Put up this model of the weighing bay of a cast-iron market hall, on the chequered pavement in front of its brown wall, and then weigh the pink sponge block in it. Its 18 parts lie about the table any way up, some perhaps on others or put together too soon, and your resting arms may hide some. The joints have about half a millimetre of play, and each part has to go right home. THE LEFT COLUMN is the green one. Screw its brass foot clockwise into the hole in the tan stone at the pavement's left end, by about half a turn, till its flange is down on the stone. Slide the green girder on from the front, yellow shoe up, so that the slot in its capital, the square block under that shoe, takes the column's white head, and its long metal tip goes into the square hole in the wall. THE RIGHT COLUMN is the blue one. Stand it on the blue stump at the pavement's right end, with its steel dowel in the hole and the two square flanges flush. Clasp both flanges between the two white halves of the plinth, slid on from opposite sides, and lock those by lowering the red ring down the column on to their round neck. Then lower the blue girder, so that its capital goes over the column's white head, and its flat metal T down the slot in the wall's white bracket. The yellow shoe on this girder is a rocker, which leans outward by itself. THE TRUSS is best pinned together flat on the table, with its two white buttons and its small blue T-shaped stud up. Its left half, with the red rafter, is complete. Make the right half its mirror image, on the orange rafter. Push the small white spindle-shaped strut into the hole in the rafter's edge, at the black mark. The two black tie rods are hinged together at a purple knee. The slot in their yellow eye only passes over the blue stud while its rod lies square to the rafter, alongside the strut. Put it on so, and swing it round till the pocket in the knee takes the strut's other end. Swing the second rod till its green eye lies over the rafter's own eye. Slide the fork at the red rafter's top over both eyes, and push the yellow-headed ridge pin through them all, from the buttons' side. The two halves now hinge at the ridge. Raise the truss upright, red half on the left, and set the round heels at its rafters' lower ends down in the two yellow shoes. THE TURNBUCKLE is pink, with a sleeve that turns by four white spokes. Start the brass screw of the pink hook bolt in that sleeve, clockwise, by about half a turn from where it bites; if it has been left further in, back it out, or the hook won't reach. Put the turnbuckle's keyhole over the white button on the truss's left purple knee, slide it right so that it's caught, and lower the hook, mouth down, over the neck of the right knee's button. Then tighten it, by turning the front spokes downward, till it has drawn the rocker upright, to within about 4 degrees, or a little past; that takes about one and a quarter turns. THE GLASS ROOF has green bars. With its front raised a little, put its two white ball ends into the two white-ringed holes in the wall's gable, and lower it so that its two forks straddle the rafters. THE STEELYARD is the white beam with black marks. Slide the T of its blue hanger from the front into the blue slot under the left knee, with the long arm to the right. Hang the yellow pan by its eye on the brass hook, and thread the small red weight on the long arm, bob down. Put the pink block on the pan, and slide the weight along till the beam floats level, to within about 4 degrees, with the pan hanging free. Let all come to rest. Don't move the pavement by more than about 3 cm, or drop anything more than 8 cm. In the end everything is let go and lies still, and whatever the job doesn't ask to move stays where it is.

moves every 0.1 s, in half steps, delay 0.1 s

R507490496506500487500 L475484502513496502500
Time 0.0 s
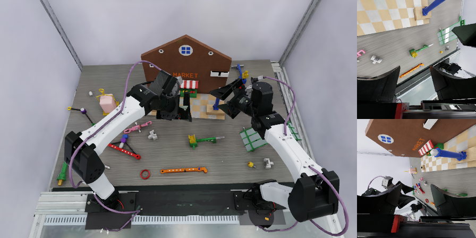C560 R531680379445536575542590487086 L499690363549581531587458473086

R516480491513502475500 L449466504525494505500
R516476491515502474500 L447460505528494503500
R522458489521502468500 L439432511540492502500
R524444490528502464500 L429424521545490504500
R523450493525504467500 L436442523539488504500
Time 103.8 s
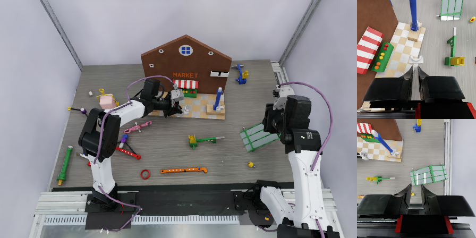C560 R580683354500565576600499501025 L501718391587546517517503402010

L573516525494532500490
L571516524494530500490
L566518517494530500490
L556520509492526501490
L548518506492524501490
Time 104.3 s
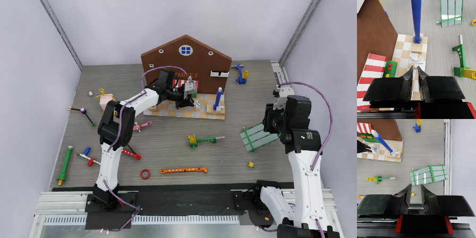C560 R580683354500565576600499501025 L516719400589546505504504400010

L539518502492522501490
L531520492492518501490
L527522485492514501490
L524522482492512501490
L520518485493510498490
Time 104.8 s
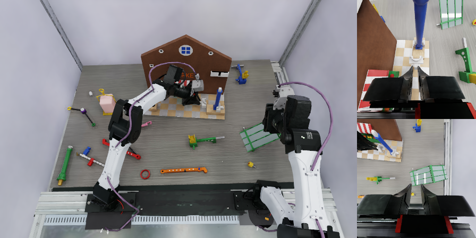C560 R580683354500565576600499501025 L523721402588547499497503400010

L520514489495508497490
L518516490495508497490
L521516493495506497490
L522516495495506497490
L517514494495506497490
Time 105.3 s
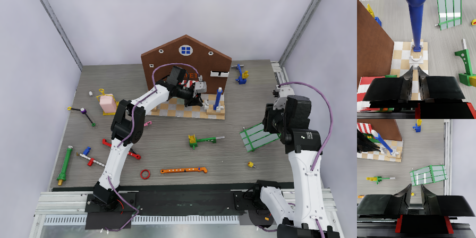C560 R580683354500565576600499501025 L526722401588547497495503400010

L512508498497504497490
L506506500
L506504500
L506504500
L504506501
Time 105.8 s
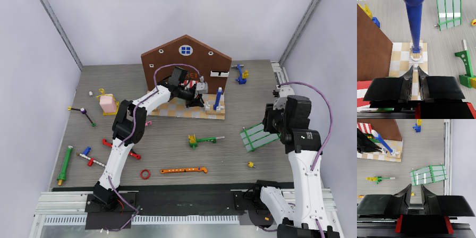C560 R580683354500565576600499501025 L527723401588547496494502400010

L504506499
L504506501
L504506501
L504506501
L504506499
L504506501
L504506499
L508506499497504499490
L510508499497506499490
L512510498496506499490
L511514494494506500490
L511516490492508501490
L511516488492508501490
L511516488494508500490
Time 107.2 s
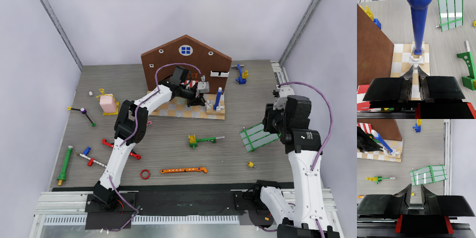C560 R580683354500565576600499501025 L529723402588546496494503400011

L510516486494508500490
L508512487494508500490
L507510489494508500490
L503510489494508500490
L500510487494506500490
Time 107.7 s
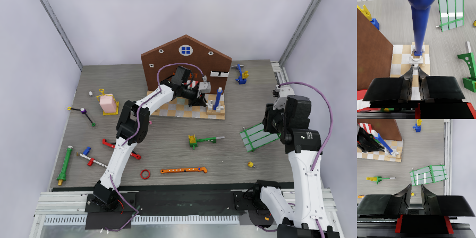C560 R580683354500565576600499501025 L530724402588547495493502400011

L500510487496506499490
L500510487496506499490
L500510487496506499490
L500510487496506499490
L500510487496506499490
L500510487496506499490
L500510487496506499490
L499510490496506499490
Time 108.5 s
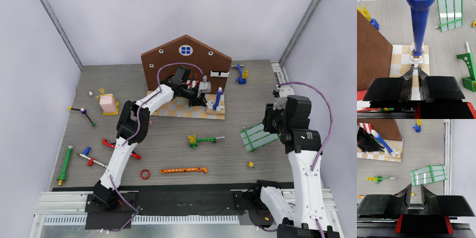C560 R580683354500565576600499501025 L530724402588547493492501400011

L500510494
L499508496
L500504500
hold
L501496502
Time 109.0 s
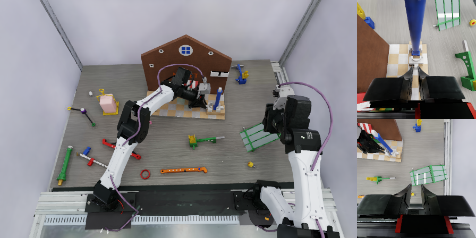C560 R580683354500565576600499501025 L530726400588547491490499400011

L501496504
L501496504
L501496504
L501496504
L501496504
L501496504
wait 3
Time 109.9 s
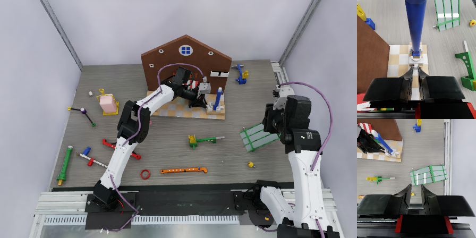C560 R580683354500565576600499501025 L530725401588546491490500401011

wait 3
L503502501502498499490
L504502501504498501490
L504502501
L504502501
L504504501
L504504501
L504504501
L503504501
L503504501
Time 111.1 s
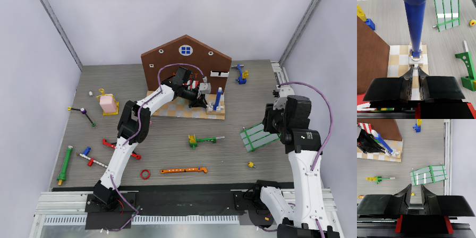C560 R580683354500565576600499501025 L531725401588546490489500401011

L503504501
L500504500
L498506501
L498506501
L498506501
L498506501
L500506500
L498504501
L498504501
L498506501
L498506501
L498506501
L498506501
L500506500
hold
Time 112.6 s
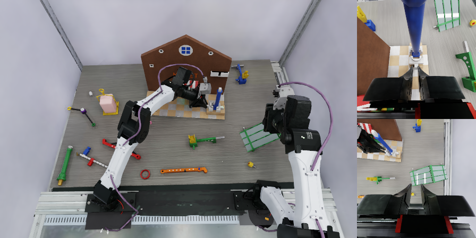C560 R580683354500565576600499501025 L531726401588546491489501401011

hold
L499496503
L499496503
L499496503
L498496501
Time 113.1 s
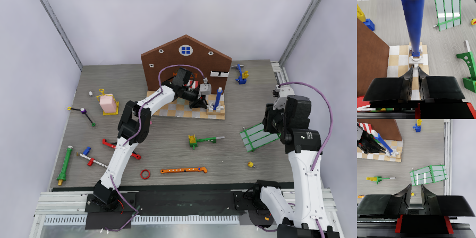C560 R580683354500565576600499501025 L531726400588546491489501401011

L498496501
L498496501
L498496501
L498496501
L498496501
L498496501
L498496501
L498496501
L498496501
L498496501
L498496501
L498496501
L496496501
L496496501
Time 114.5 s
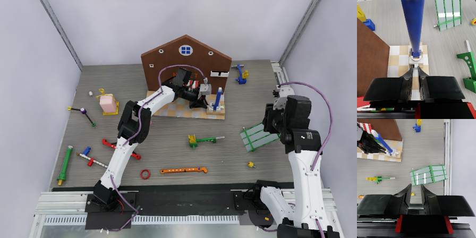C560 R580683354500565576600499500025 L531726401588546491490501401011

L498496501
L498496501
L498496501
L496496501
L498496501
L498496501
L498496501
L498496501
L498496501
L498496501
L498496501
L498496501
L498496501
L496496501
L494494500
L496494499
L496494499
L496494501
L496494501
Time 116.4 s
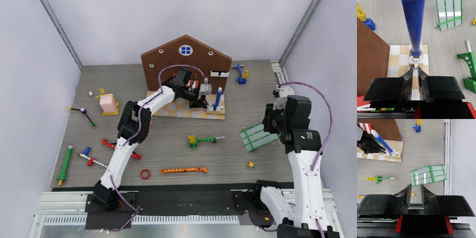C560 R580683354500565576600499500025 L531726401588547492490501400011

L496494501
L496494501
L496494501
L496494501
L496494501
L496494501
L496494501
L496494501
L496494501
L496494501
L496494501
L497494499
L499492498
L499492498
L499492498
L499492498
L499492498
L499492498
L499492498
L502494499
L503492501
L503494501
L503492501
L501492502
L503494501
L503494501
L503494501
L503492501
L503492501501502497514
L503494501
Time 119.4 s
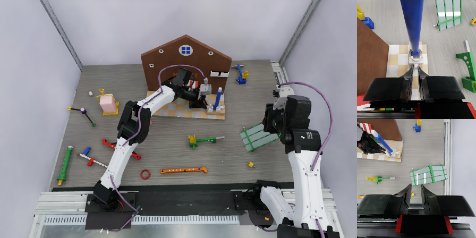C560 R580683354500565576600499500025 L531726400588547492490500400011

L503494501
L505490503503502497491
L506490504503502497490
L506490504503502497493
L506490506
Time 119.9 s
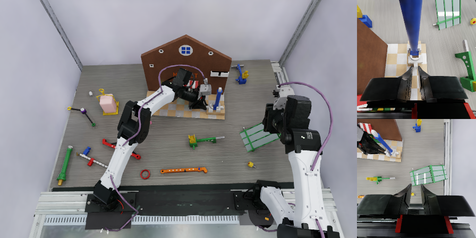C560 R580683354500565576600499500025 L530727399587548491490499400014

L506488506504502494500
L507488508504502494500
L507490508504502494500
L507490508504502494500
L507490508504502494500
L507490508504502494500
L507490508504502494500
L506490506504502494500
L506492506505502496500
